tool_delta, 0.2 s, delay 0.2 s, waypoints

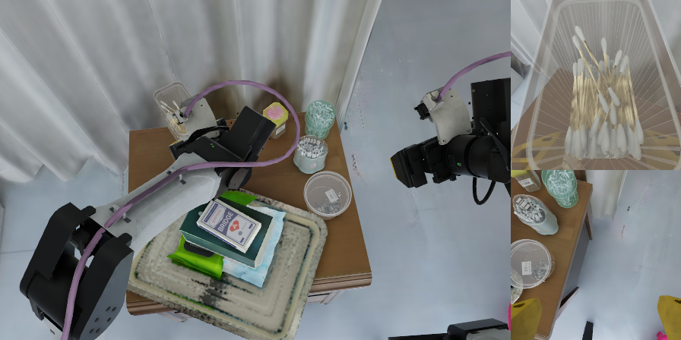R 269 637 316, -21 85 48, 92 0 40, 86. L -130 728 394, -47 59 66, 83 5 55, 57. Camera 847, -2 91 41, 100 2 0

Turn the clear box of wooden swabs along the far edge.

R500500499500499500499 L518491516455500527496
